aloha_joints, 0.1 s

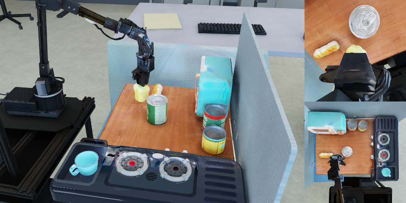R joints 10 9 14 0 67 37, 314 54 116, -1 0 -100, -48 -88 0, 5. Camera 462 -796 598, -11 83 -55, 99 13 -1
[0.169, 0.159, 0.248, -0.001, 1.166, 0.653, 0.10]

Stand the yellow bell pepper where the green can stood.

[0.113, 0.067, 0.355, -0.001, 1.137, 0.603, 0.02]
